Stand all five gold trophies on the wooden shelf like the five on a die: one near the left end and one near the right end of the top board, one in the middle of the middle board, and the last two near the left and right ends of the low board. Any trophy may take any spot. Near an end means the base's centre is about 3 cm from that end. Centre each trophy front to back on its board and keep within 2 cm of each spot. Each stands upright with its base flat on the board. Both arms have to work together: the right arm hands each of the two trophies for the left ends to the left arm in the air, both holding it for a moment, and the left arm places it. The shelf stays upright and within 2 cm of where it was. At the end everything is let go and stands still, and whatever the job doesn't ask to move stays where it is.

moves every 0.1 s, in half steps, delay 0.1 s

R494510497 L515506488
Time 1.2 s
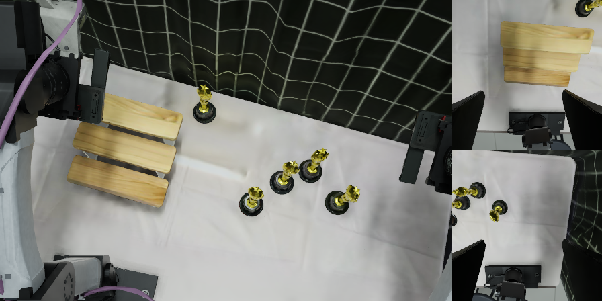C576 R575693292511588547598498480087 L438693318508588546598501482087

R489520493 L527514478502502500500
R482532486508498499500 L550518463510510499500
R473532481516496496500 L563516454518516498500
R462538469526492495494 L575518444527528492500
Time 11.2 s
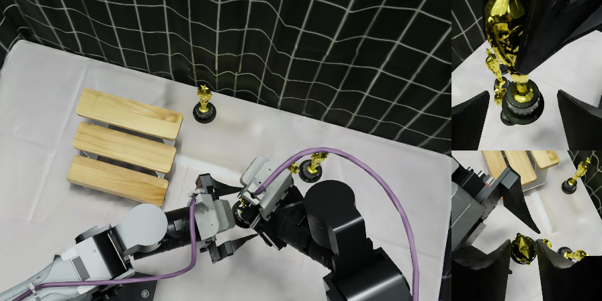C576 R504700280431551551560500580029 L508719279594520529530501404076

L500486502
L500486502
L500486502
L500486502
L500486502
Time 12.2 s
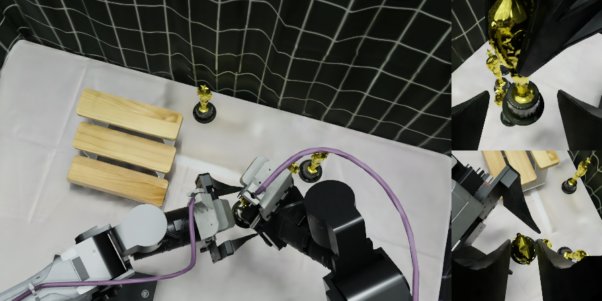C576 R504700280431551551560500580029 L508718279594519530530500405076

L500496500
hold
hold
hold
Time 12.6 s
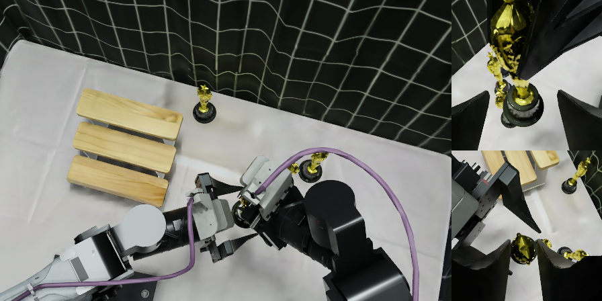C576 R504700280431551551560500580029 L508717279594518530530501405076

hold
L500500500500500502460
L500500500500500502460
L500502500500500502460
L500506500500500502463
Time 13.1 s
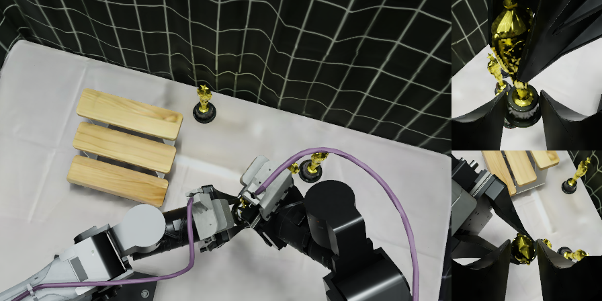C576 R504699280431551551560500580029 L508717279594518530530501405037

L500506500500500502465
L500506500500500502465
L500506500500500502465
L500506500
L500506500
L500504502
L500504502
L500504502
L500504500
L500504500
L500504502
L500504500
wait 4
R498500500500500500516
R498500500500500500516
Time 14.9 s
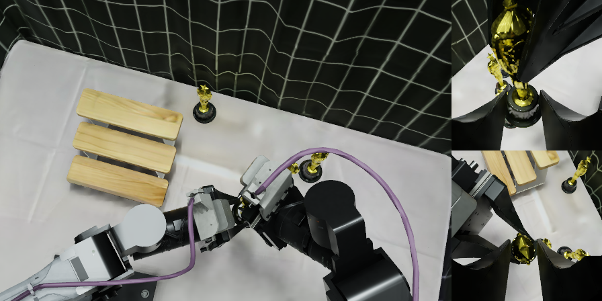C576 R504700280431552551560500580029 L508717279594518530530501405036

R500498500500500500514
R500500500 L500494498
R500500502 L499492496
R500500500 L499492496
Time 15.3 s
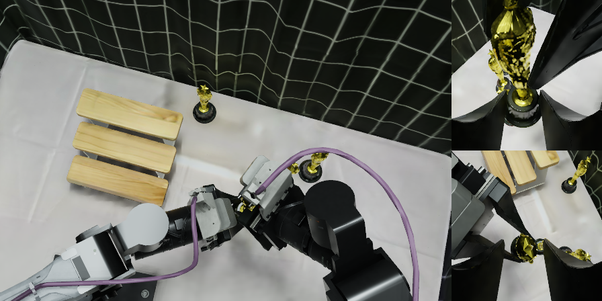C576 R504700280431552551560500580043 L508718279593520531531501405036

R515500490 L485492508499500496490
R529502478500502500500 L470494520500496498490
R544512468504506501500 L442494538498486498490
R548524466505510505500 L424492548498476500490
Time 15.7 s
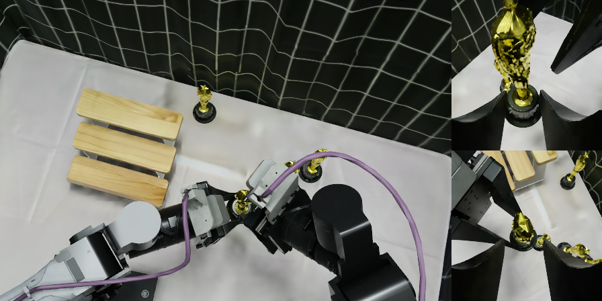C576 R507699278432551553562500579043 L505717282592519534534501406036

R539558475503518506509 L401484561500462498490
R529578488501524506509 L390476569502450498490
R523602507501536510513 L381470578503442496490
R529618518502546512509 L378466582503438496490
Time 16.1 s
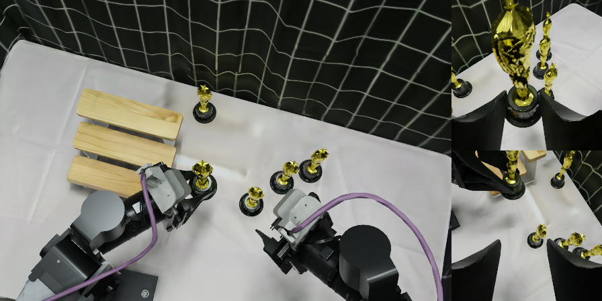C576 R513702274434543561566497575052 L489717291582521553554500416036

R527622525499548510510 L374466583503436496490
R526620533499548508506 L375470579504436498490
R517600536497538504500 L373476579504436498490
R514586532494530501500 L368482584502434498490
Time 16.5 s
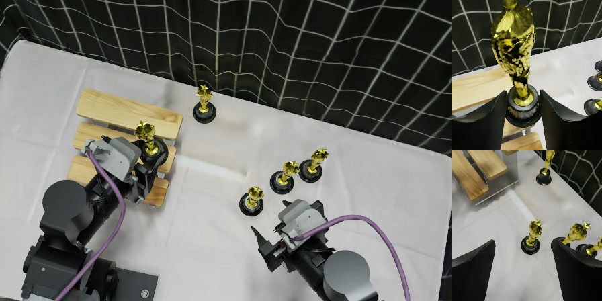C576 R514719277444533576580498560065 L464715307552520583585500447036

R513556523494520499500 L366492586500434498490
R509544511492514497500 L368500584500436498490
R507534505492508497500 L393512574499446496490
R504530503494506499500 L414528566499456496490
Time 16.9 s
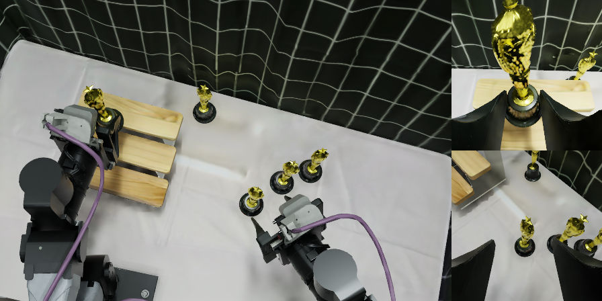C576 R515724280450533580585498553065 L446715320524520595597500476036

R504530503494504499500 L445542545498470496490
R504530503494504499500 L465556527493478495490
R504526501494504497500 L479548511491486495490
R502514502 L486528502494492497490
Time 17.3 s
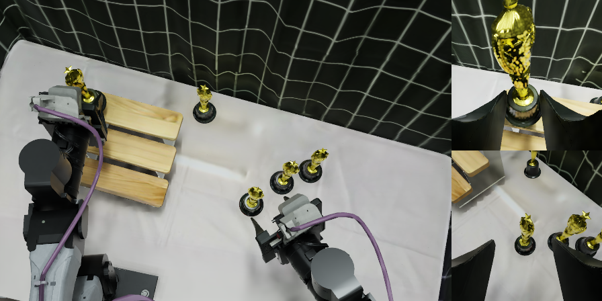C576 R515726281451534580585499552065 L436719329507518598600500493036

R504506501 L490514499498494496490
L494512499
L494512499
L494514497
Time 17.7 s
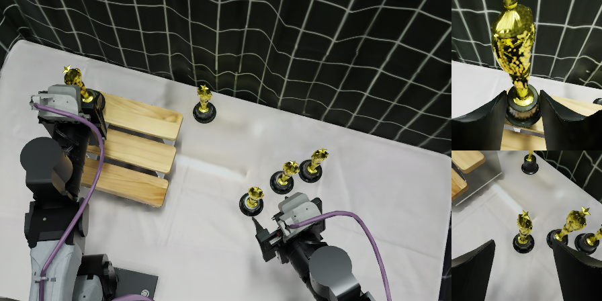C576 R516727281452536580586499551065 L435720330505519598600500495036

L496512499
L496506499
L496502501
hold
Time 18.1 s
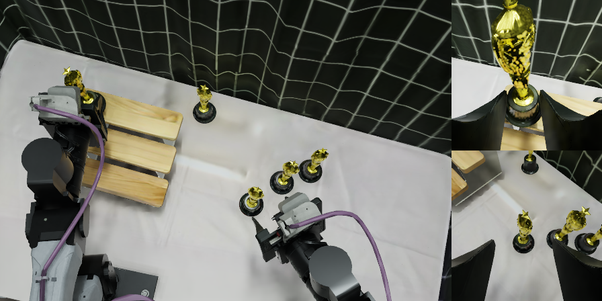C576 R516728281452536580586499551065 L435721330505520598600498495036

hold
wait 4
R495510507 L501514506
R490522515 L502526512
R485538524 L504534512
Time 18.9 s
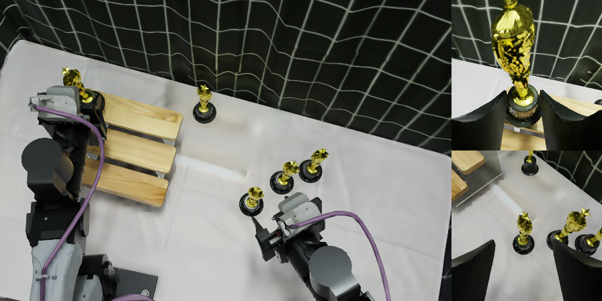C576 R515728282452534581586499551065 L435722330504518598600498496036

R482554529 L505532507
R482560531 L505516505
R482562531 L506508501
R483554526 L506506499
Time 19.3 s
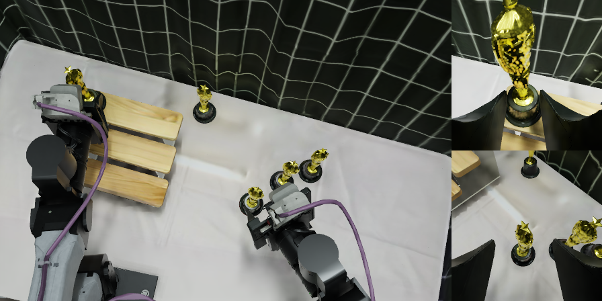C576 R512735287452533581586499551065 L434726332503519598600498497036

R486548520 L506506499
R492534513 L508506499
R493526511 L508506499
R497514506 L504504498
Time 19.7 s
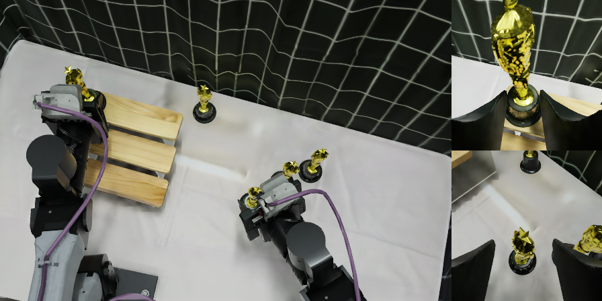C576 R510741291452535581586499551065 L434726332503519598600498497036

R498508502 L504504498
L504504499
L504506499
L504504498
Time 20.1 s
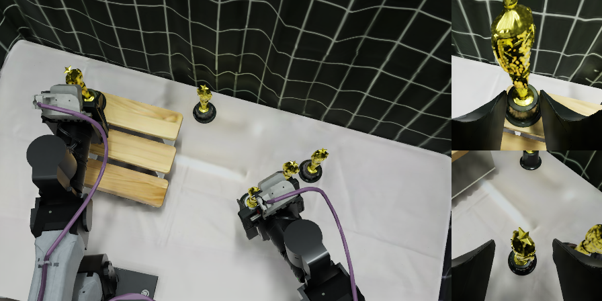C576 R510743291453537580586499551065 L434726332503519598600499497036

L504504498
L504504499
L504506499
L502504498
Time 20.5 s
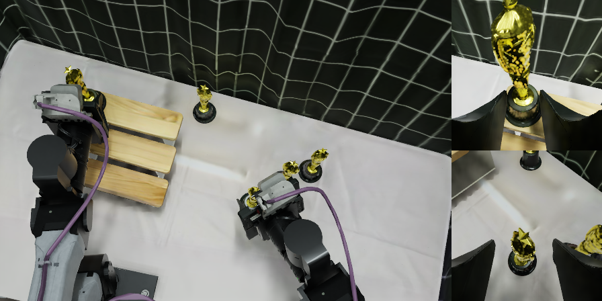C576 R510744291453537580586499551065 L434726332503519598600499498036

hold
L502504498
L502506500
L502506500
L502504498
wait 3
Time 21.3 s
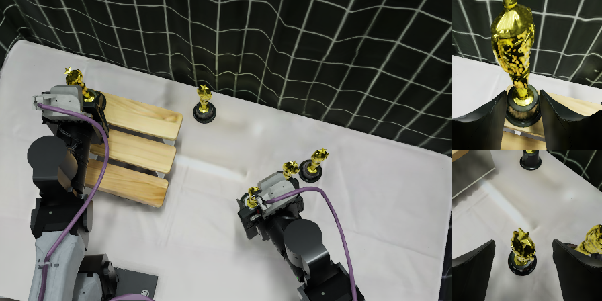C576 R509744291453537580586499551065 L434726332503519598600499498036

hold
R500500500500500500460 L502500500500500500526
R500500500500500500460 L502500500500500500526
R500500500500500500460 L500500500500500500523
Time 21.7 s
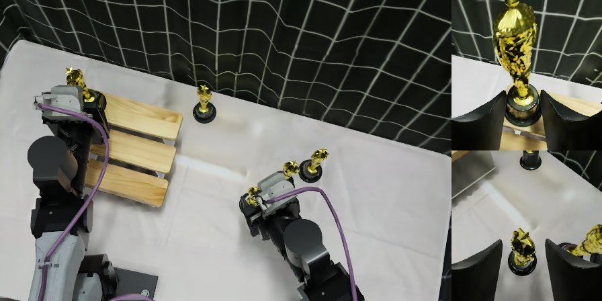C576 R509744291453537580586499551039 L435727332503521598600498497049

R500500500500500500471 L497482506
R500500500500500500472 L497480506
R500500500500500500472 L497480506
L497480506
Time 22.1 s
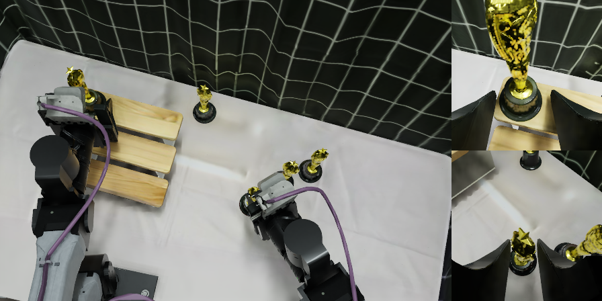C576 R509744291453537580586499551030 L435729331504523597600498497061

R498486496 L497474492
R495472493 L497470478504500501500
R492448485500494502490 L504460457504506501500
R488424481502488502490 L511456444504512501500
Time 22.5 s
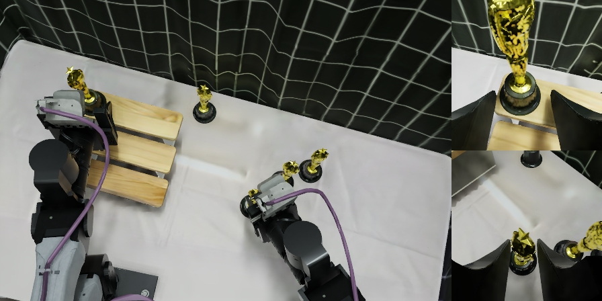C576 R510744290453539579586499552029 L435728328504524597600498496061

R485412480507476505490 L535454429506530501500
R481404480511466509490 L556452418508544503500
R480414472509454507490 L584462416508562503505
R479422464509448505490 L603472420509572505505
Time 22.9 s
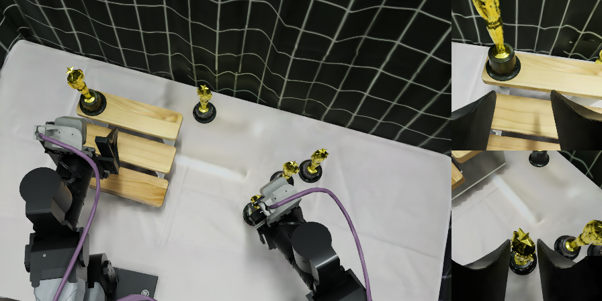C576 R511737286447542574582500558029 L441725315518525595598496483062

R471422463511446507490 L613484425509578505505
R465422466511448507490 L619492426509580505500
R456420475511458507490 L623504423507582505500
R452420484511470507490 L619516420505580505500
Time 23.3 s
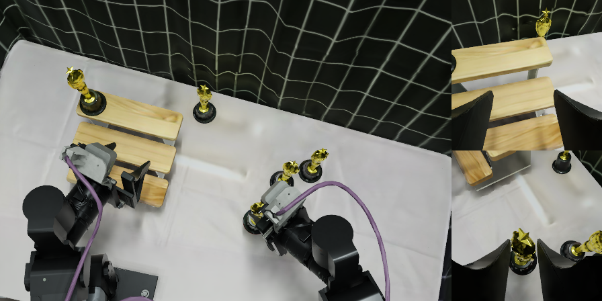C576 R509729281433541562568501573029 L458725304552524582585497447068

R464440491509480505490 L609534411503578506505
R477458493506488503490 L603552406501574506505
R489470495504492503490 L596566399499570506500
R489470495504494503490 L588570400501564506500
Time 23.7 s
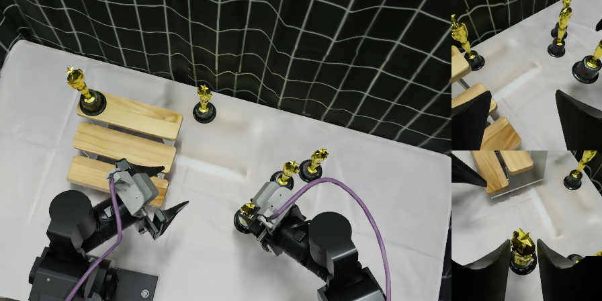C576 R505724280428538558562500578029 L478729289582524552554499416072

R492470497504494503490 L573560422503548506500
R492470497504494503490 L558554446501532506500
R494474499504494503490 L542542478497512506500
R496486499 L532540496493500509500
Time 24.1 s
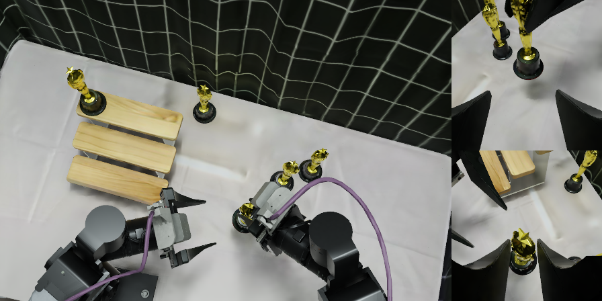C576 R504722280427537557561500579029 L492735275595522523523503403072

R498494498 L513534506493494509500
L501528508493492507500
L495524509495492507500
L497520504497494504500
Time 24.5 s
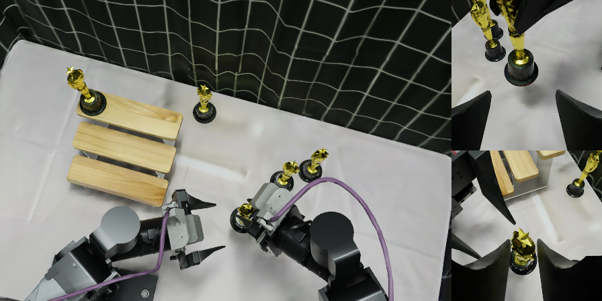C576 R504721280425536556560499580029 L495737275594525522522502403072

L496520502497496504500
L496518502
L498514502
L498510502
